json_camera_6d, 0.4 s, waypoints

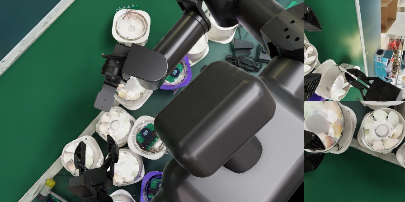R -125 -75 1024, -16 9 98, -93 -35 -12, 6. L -175 123 955, -12 -81 57, 95 -26 -17, 82. Camera 1187, 0 -15 -99
{"right": {"position": [-0.125, -0.075, 1.024], "rotation": [-0.334, 0.931, -0.145, -0.928, -0.352, -0.119], "gripper": 0.006}, "left": {"position": [-0.175, 0.123, 0.955], "rotation": [-0.288, -0.525, -0.801, 0.951, -0.258, -0.173], "gripper": 0.082}}

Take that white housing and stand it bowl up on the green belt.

{"right": {"position": [-0.118, -0.098, 0.964], "rotation": [-0.346, 0.857, -0.382, -0.886, -0.432, -0.168], "gripper": 0.000}, "left": {"position": [-0.161, 0.110, 0.945], "rotation": [-0.237, -0.480, -0.844, 0.961, 0.014, -0.278], "gripper": 0.066}}
